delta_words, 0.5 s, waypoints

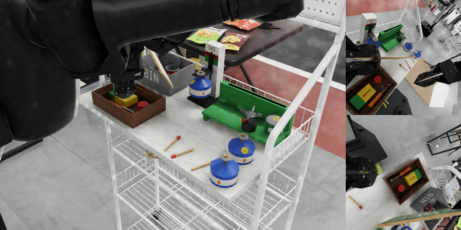R -132 523 850, -14 87 48, 96 0 27, 0. L -93 429 1051, 48 67 -56, -87 46 -20, 5. Camera 720, 0 57 82, 100 0 0

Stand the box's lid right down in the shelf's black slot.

R right 0 tipaway 0 L right 40 up 41 near 8 tipnear 6 ccw 2 tipleft 11 close 5
